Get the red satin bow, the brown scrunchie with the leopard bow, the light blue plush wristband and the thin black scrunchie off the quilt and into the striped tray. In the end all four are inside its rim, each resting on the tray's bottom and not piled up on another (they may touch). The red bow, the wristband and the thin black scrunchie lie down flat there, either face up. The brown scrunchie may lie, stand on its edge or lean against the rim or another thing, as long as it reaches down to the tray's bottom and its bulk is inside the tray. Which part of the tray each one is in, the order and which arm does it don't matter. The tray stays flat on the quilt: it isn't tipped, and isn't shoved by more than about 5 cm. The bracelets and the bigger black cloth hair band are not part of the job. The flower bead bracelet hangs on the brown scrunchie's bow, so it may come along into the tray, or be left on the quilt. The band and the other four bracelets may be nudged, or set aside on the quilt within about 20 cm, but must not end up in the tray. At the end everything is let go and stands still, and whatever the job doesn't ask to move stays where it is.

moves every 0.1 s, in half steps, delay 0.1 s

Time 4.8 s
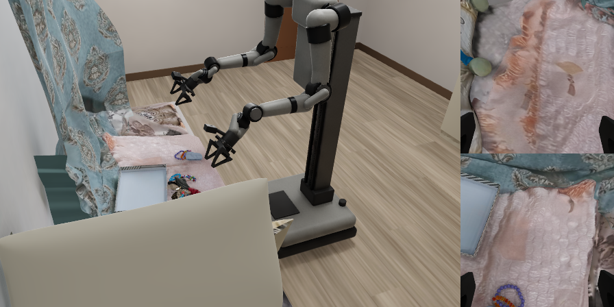C535 R429728694424564486466479592088e544678725 L478727559433563460469524592089e585678611

B519497500
B519497500
B519497500
B519496500
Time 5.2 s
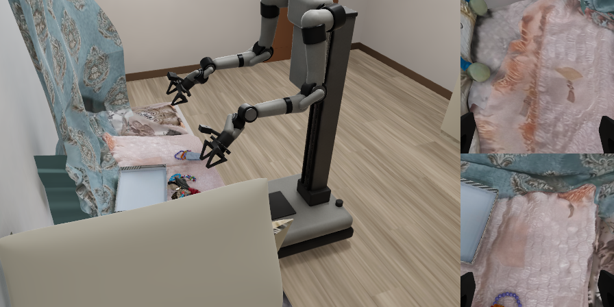C535 R424728693424564486466479592088e539678724 L473727558433563460469524592089e581678610

B519496500
B519496500
B519497500
B519497500
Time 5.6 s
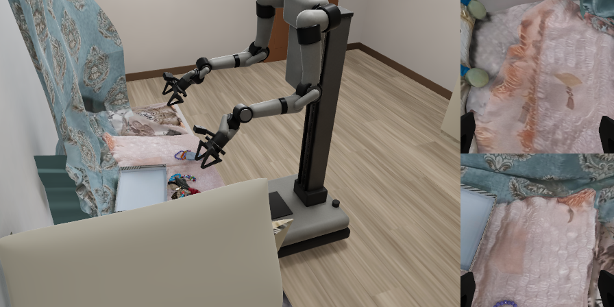C535 R419728692424564486466479592088e534678723 L468727557433563460469524592089e576678609

B519497500
B520497500
B520496500
B520496500
